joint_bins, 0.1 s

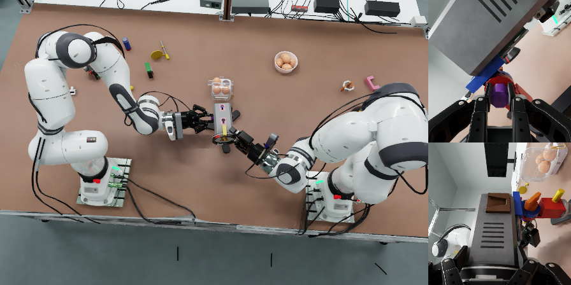R joints 80 3 10 -166 -143 98 -98, 154 -41 217, 60 80 0, 0 0 -100, 79. L joints 12 43 -46 -148 -126 111 -118, 255 36 137, 11 -99 4, -69 -11 -72, 26. Camera -302 10 1276, 36 1 -93, 6 -100 1

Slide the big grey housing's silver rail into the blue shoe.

128 128 127 129 127 129 129 111 128 128 128 128 128 128 128 1
